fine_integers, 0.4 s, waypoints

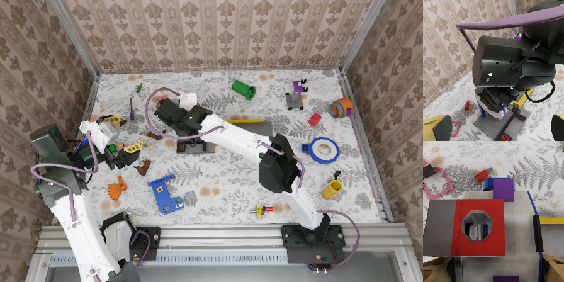R 371 95 170, 71 0 -71, 1 -100 1, 56. L 200 229 358, 66 -72 -21, -75 -63 -21, 72. Camera -158 1 948, 49 3 -87, 0 -100 -3
37104,9473,17048,28976,162,12035,5592,19983,22919,35769,18987,-10919,16808,7227

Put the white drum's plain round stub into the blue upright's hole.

37098,9467,17036,28974,178,12028,1545,19770,22804,36252,18975,-11196,16932,7274
